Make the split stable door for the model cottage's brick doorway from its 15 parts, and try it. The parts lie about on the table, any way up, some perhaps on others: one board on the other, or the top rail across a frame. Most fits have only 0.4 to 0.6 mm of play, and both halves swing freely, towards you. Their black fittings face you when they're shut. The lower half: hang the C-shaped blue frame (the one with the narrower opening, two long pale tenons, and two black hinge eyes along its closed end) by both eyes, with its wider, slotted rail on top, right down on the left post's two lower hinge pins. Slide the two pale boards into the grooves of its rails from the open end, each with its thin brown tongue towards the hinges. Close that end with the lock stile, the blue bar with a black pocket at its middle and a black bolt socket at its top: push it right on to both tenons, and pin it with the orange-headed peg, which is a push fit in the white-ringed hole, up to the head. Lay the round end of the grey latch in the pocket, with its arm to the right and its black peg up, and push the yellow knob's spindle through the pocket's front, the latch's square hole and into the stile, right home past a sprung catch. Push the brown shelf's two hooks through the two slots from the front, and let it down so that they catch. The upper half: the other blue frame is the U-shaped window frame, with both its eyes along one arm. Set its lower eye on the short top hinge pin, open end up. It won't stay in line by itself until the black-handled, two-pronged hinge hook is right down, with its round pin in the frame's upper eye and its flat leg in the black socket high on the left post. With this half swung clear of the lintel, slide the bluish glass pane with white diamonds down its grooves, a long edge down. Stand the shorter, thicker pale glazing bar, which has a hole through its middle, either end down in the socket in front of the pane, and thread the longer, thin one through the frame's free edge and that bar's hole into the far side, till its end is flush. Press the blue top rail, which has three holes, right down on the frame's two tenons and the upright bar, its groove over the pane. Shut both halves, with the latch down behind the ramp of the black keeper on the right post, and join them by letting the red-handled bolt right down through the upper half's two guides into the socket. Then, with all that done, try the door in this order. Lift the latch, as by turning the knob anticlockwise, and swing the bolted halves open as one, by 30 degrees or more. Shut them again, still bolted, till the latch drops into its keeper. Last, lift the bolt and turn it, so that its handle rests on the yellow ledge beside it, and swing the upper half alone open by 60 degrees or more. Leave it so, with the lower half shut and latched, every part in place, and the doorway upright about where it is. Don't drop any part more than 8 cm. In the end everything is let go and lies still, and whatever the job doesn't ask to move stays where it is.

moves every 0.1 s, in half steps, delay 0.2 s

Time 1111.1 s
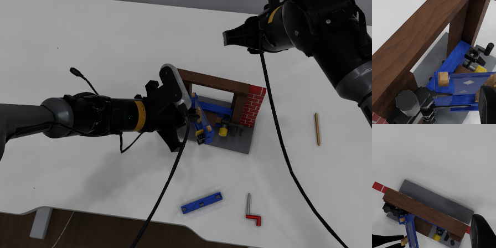C567 R527638347486586550598506518015 L502681331572563529537500407008

hold
hold
hold
hold
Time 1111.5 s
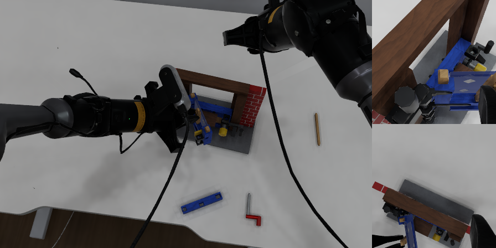C567 R527638347486586550598506518015 L501682331572563529537500407008

hold
L500506502
L498516500502502500493
L496514501
L498506500
L498504500
L498504500
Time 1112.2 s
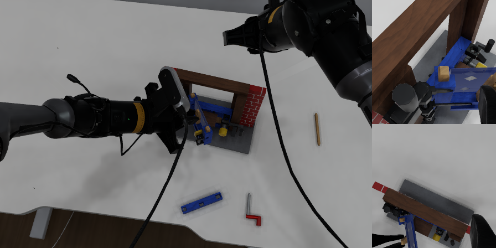C567 R527638347486586550598506518015 L501683331573562529536501407008

L498504500
L498504500
L498504500
L498504500
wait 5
L498502500498500500514
L498502500498500500513
L500502498500500500508
L502496500
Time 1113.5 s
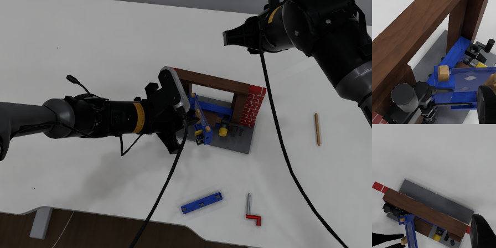C567 R527638347486586550598506518015 L501684331572563529536501407015

L502494502
L502492502
L491480495
L479470491
